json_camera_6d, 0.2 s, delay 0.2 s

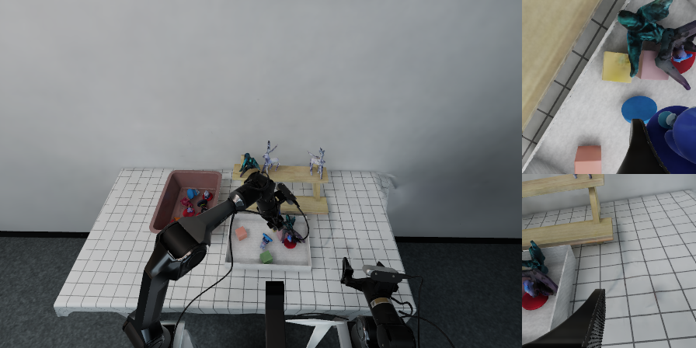R 308 274 739, 2 -45 89, 99 14 4, 100. L 40 165 847, 18 61 77, 49 63 -60, 44. Camera 882, 1 -66 -76
{"right": {"position": [0.308, 0.274, 0.739], "rotation": [0.144, -0.884, -0.445, 0.989, 0.139, 0.043], "gripper": 0.100}, "left": {"position": [0.040, 0.165, 0.847], "rotation": [0.853, -0.489, 0.183, 0.490, 0.627, -0.605], "gripper": 0.044}}

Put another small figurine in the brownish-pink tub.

{"right": {"position": [0.308, 0.274, 0.739], "rotation": [0.142, -0.884, -0.445, 0.989, 0.138, 0.042], "gripper": 0.100}, "left": {"position": [0.008, 0.138, 0.856], "rotation": [0.865, -0.477, 0.154, 0.469, 0.663, -0.583], "gripper": 0.000}}
